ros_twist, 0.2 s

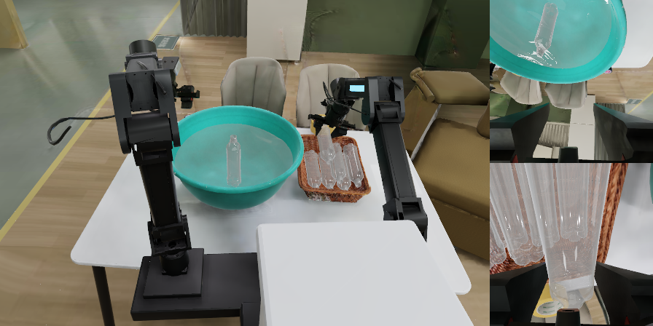R 574 -223 147, 32 16 -93, 14 97 22, 50. L 385 260 388, 68 -28 -68, 29 95 -10, 56. Camera -466 128 847, 78 -5 -62, -5 -100 1

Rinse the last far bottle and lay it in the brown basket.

right_twist: {linear: {x: 0.002, y: 0.011, z: -0.045}, angular: {x: 0.00, y: 0.00, z: 0.00}}
right_gripper: {position: 0.008}
left_twist: {linear: {x: 0.000, y: 0.000, z: 0.000}, angular: {x: 0.00, y: 0.00, z: 0.00}}
left_gripper: {position: 0.056}
